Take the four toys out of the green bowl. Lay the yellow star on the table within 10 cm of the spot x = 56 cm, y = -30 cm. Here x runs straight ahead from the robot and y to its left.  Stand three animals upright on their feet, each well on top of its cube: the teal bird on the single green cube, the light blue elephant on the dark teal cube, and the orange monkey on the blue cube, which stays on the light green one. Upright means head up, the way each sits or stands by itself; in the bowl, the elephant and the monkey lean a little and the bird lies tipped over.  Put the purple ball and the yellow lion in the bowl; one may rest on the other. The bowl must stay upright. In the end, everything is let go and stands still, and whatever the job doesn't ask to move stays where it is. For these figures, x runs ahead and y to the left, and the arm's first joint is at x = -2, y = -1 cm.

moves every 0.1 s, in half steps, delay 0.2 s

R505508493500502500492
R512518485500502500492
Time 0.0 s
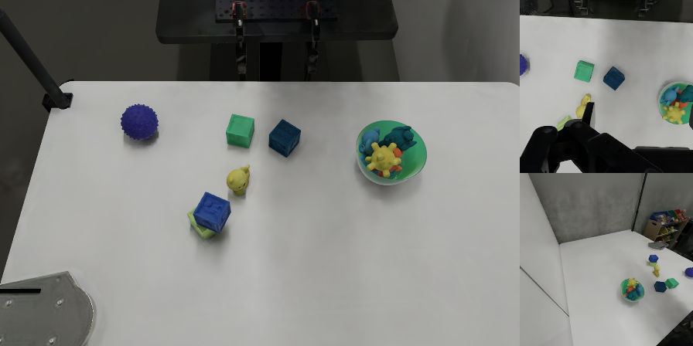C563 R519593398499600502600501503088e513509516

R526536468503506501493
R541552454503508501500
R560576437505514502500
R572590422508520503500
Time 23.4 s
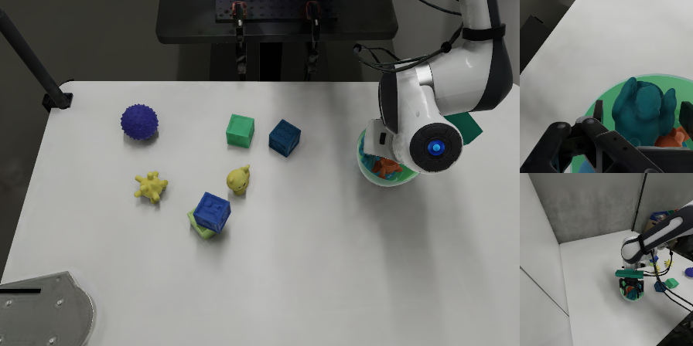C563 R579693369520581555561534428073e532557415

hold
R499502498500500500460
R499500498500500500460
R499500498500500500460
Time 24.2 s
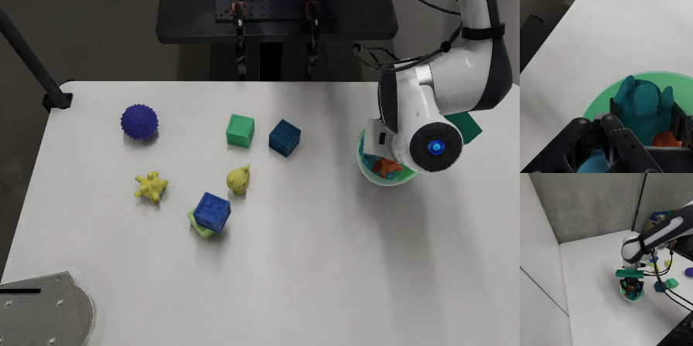C563 R579693369519581555561534429047e532557415

R502482499501500502460
R502460499
R500438500
R487414505504506507490
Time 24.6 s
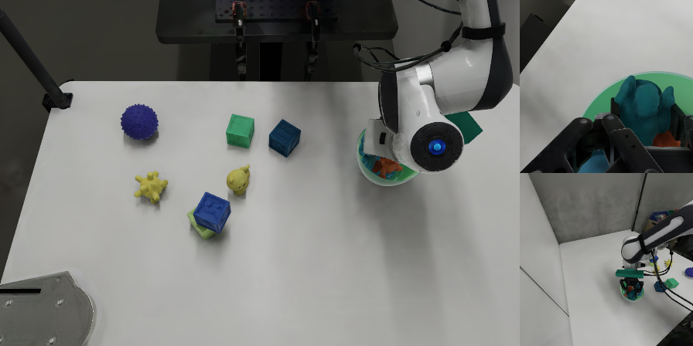C563 R579693369519581555562534429046e532556415

R474396511506512515490
R436396520508522528490
R400402525511530539490
R364422532511538551490
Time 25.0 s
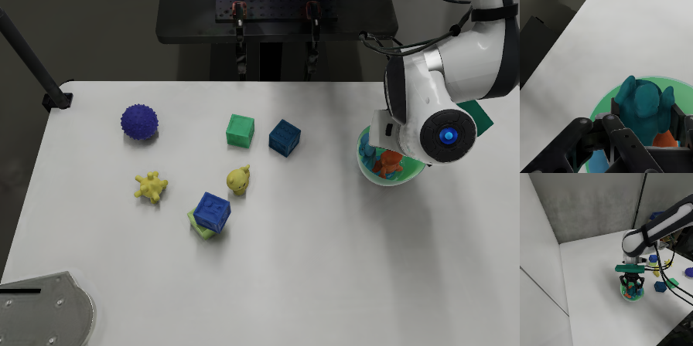C563 R579685367519582554560534428046e531552417

R345438535511544560490
R340454538509550565490
R347464539507552566490
R355474537505552567490
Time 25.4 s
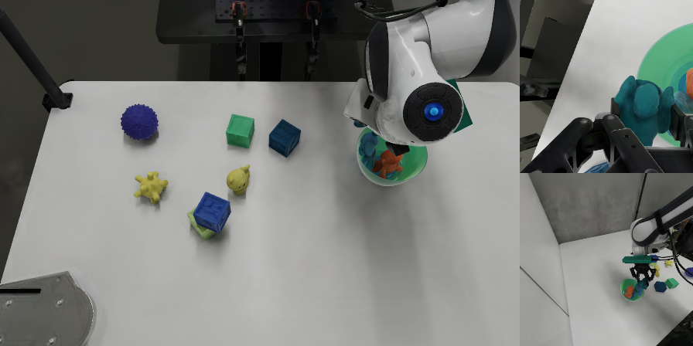C563 R559673369509583555535549420046e529541422

R359480537504552568490
R360486534499552568490
R361490531497552569490
R355496528493552569490
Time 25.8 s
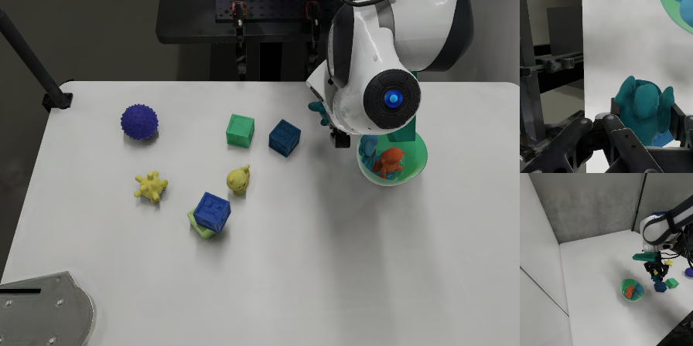C563 R535672373496583556496556417046e528536426

R350504524489550566490
R357514520487544558490
R367522517486538552490
R390532510490530541490
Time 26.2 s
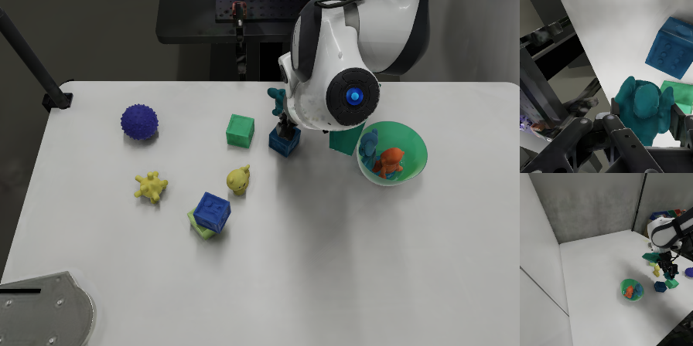C563 R512672377483580557458546422046e528535426

R409540507491522534490
R441540499494514523490
R461540495495508516490
R481526490496504509490
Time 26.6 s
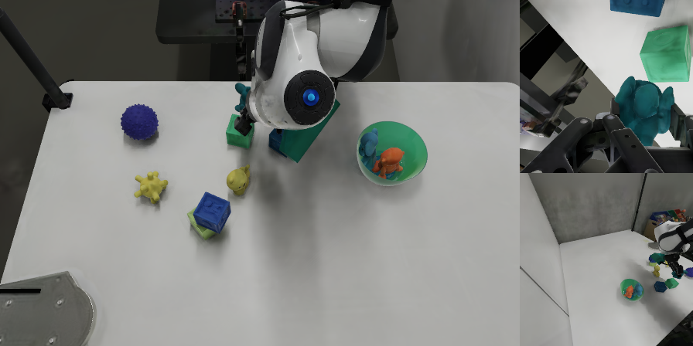C563 R494677380477579557439534428046e527537425

R491512487497502506490
R494502485497502506490
R496496484496502505490
R496496484
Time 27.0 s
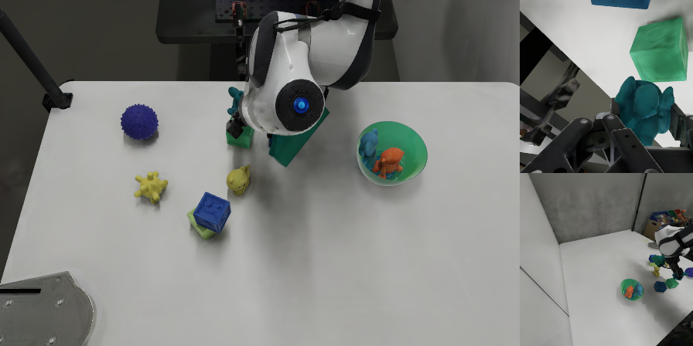C563 R491681382475578557437531429046e528540423

R496496484
R497496486
R501496488
R503498492
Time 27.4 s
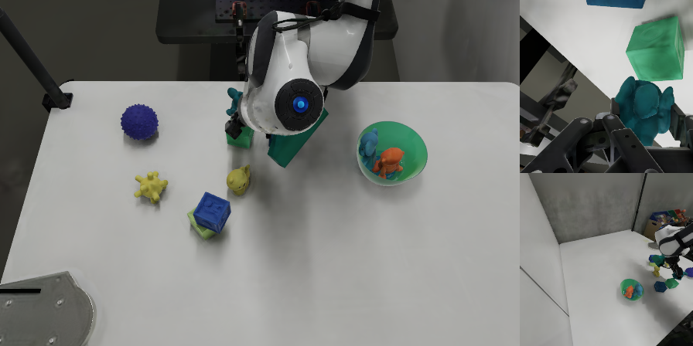C563 R491681381475579556436530429046e528540423

R503500496
hold
hold
hold
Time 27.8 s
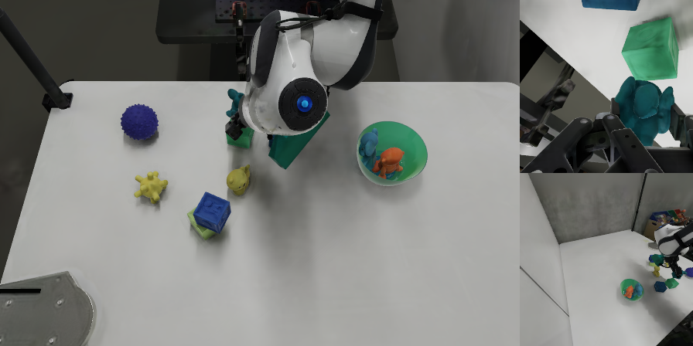C563 R491680379474579555436528429046e529540423

hold
hold
hold
hold
hold
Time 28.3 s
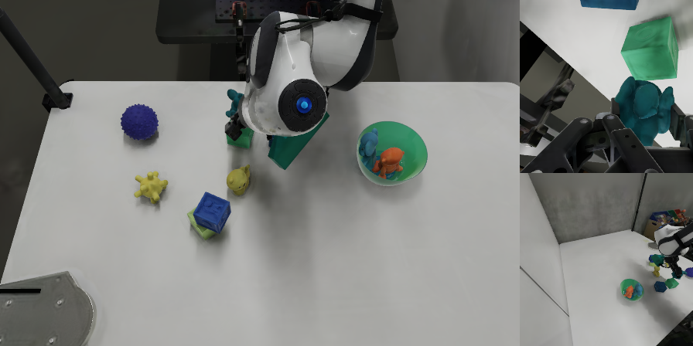C563 R490681379473579555436528429046e529540423

R502506499504500498490
R500512500
R499514498504500495490
R500516500503500494490
R497518499503500492490
R497516499504500491490
R498518501504498491490
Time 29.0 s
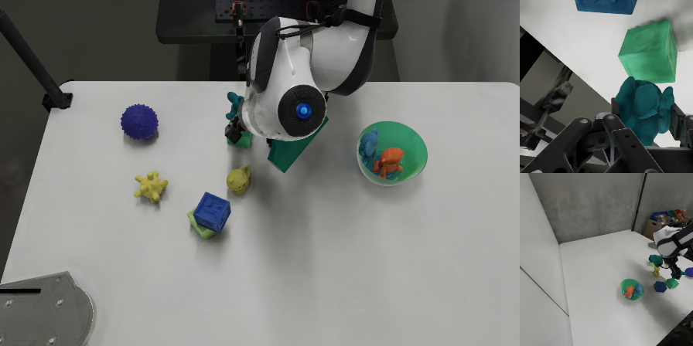C563 R490683379473579556435528429046e529542422

R500520500503498489490
R504518503503498489490
R505520502503498489490
R504520500503498492490
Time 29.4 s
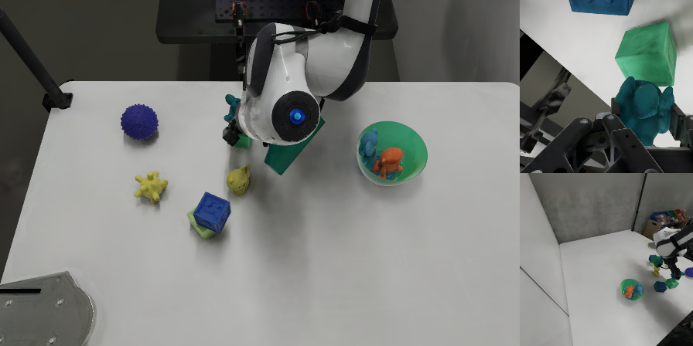C563 R489685379474578557436530430046e529544420

R506518499501498493490
R505520497501498493490
R505522497501498493490
R505522497501498493490
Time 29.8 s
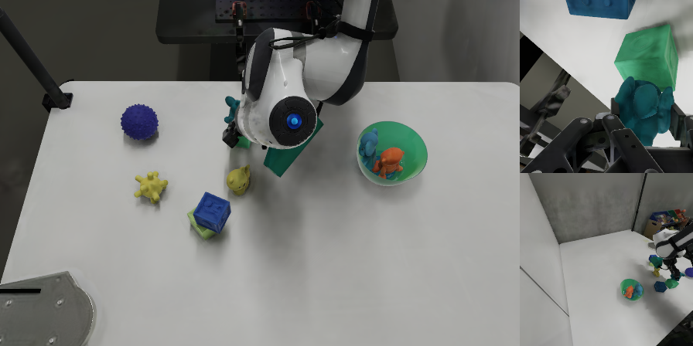C563 R489687380475578557436531430046e528545419

R505522497501498493490
R504524495498498492490
R505522497498498492490
R505522497498498492490
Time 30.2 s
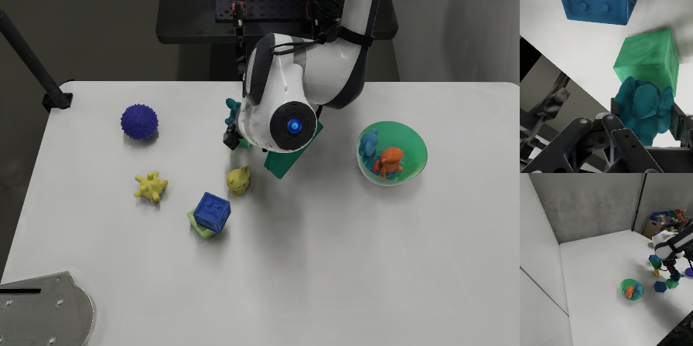C563 R489689380475577558436532430046e528547418

R504522500498498492490
R504524500498498492490
R505524502498498492490
R505524502498498492490
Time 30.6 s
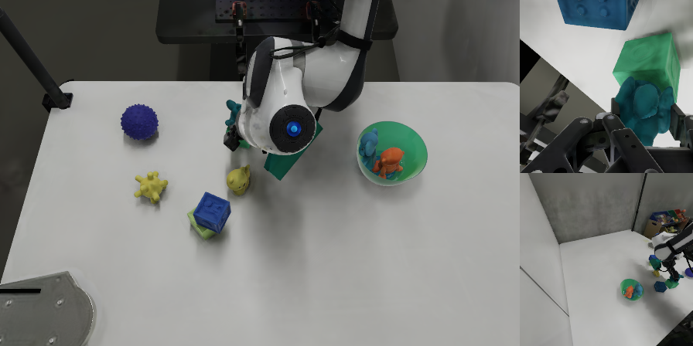C563 R489691380475577558436532430046e529548418

R506520499498498492490
R506514499496498493490
R505512497496498493490
R505512497496498493490
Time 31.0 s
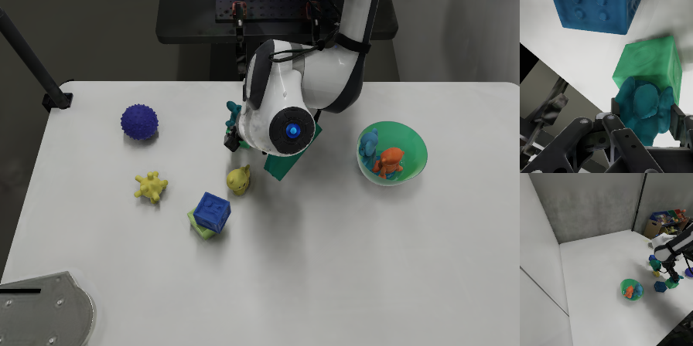C563 R489692381475577558436532430046e529549417

R506512499498498492490
R506512499498498492490
R506512499496498493490
R500500500500500500490
R500500500
R500498500
